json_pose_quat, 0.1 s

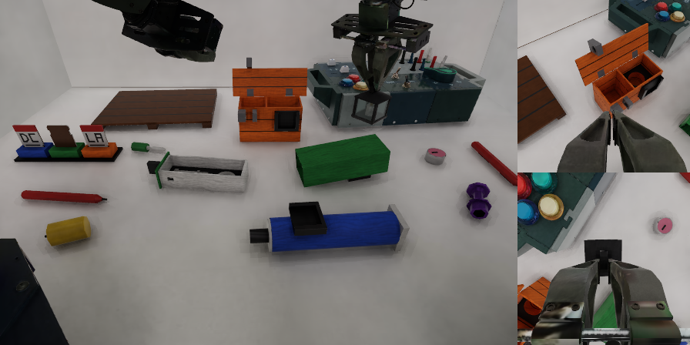R 419 -176 128, 15 -22 -96, -77 -63 3, 8. L 381 110 189, 68 -44 -58, -54 -84 0, 0. Camera -111 29 324, 80 1 -60, 0 -100 -1
{"right": {"position": [0.419, -0.176, 0.128], "rotation": [0.069, 0.896, -0.422, 0.116], "gripper": 0.008}, "left": {"position": [0.381, 0.110, 0.189], "rotation": [0.128, 0.853, -0.252, 0.439], "gripper": 0.000}}

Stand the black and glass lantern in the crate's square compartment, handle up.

{"right": {"position": [0.424, -0.139, 0.152], "rotation": [0.056, 0.923, -0.361, 0.123], "gripper": 0.000}, "left": {"position": [0.344, 0.116, 0.187], "rotation": [0.114, 0.868, -0.244, 0.418], "gripper": 0.040}}
